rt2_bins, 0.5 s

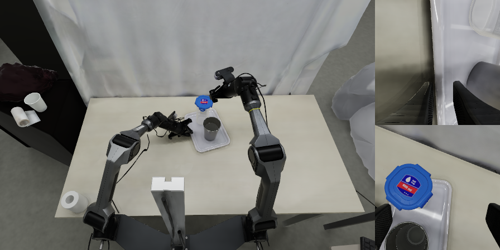R 520 -177 273, 53 24 -81, 42 -91 1, 98. L 454 -30 27, 9 -70 -71, 23 -68 70, 20. Camera -119 -32 990, 54 1 -84, 1 -100 0

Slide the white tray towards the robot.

0 128 128 128 128 128 128 0 132 120 126 129 128 128 205
